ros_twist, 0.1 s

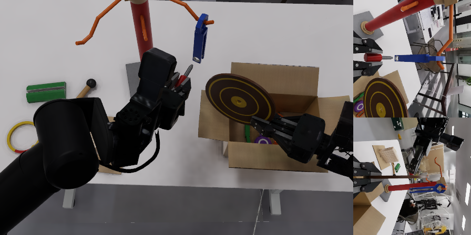R 436 -114 201, 39 91 -15, 91 -40 -11, 5. L 485 57 246, 79 -34 -51, -40 -92 0, 18. Camera 137 33 861, 40 4 -91, 9 -100 0

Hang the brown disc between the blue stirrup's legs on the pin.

right_twist: {linear: {x: 0.073, y: -0.016, z: -0.010}, angular: {x: -0.19, y: -0.07, z: 0.05}}
right_gripper: {position: 0.000}
left_twist: {linear: {x: 0.000, y: 0.000, z: 0.000}, angular: {x: 0.00, y: 0.00, z: 0.00}}
left_gripper: {position: 0.000}
